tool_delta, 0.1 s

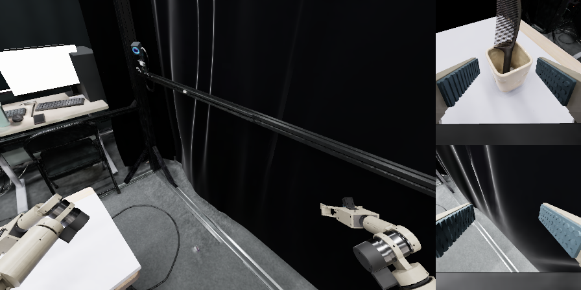R 435 634 519, 2 61 80, 100 -1 -1, 76. L -726 650 339, -80 57 -19, -22 1 98, 69. Base. Camera 826, 0 56 83, 100 0 0

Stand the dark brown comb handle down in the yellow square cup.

R500500500 L501502480499500500507 B500500500
